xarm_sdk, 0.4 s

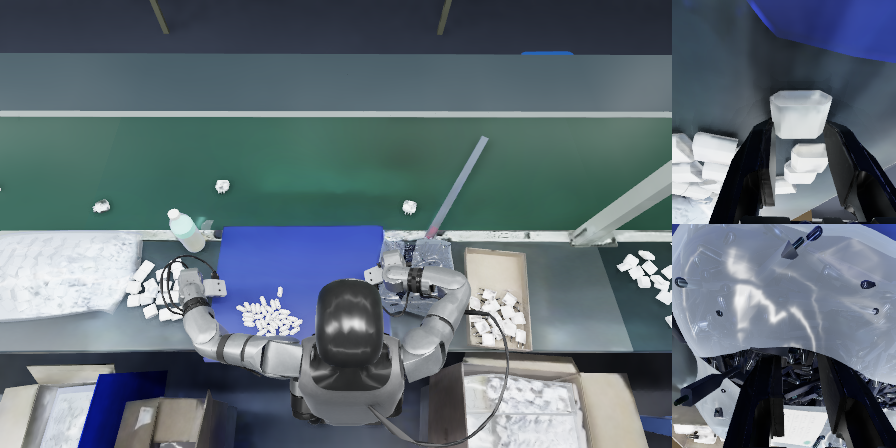R 259 -158 29, 4 -26 -97, 99 12 1, 23. L 196 446 8, -7 25 -97, -96 -28 0, 33. Camera -125 38 1122, 47 -1 -88, 0 -100 1
right.set_servo_cartesian([259.3, -158.2, 29.2, 179.6, 15.0, 96.9])
right.set_gripper_position(244)
left.set_servo_cartesian([195.8, 446.1, 8.0, 179.8, 15.0, -74.1])
left.set_gripper_position(350)

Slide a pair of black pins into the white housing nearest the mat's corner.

right.set_servo_cartesian([259.0, -156.2, 35.5, 179.6, 14.8, 96.5])
right.set_gripper_position(130)
left.set_servo_cartesian([196.8, 444.5, 14.4, 179.8, 13.9, -74.1])
left.set_gripper_position(235)
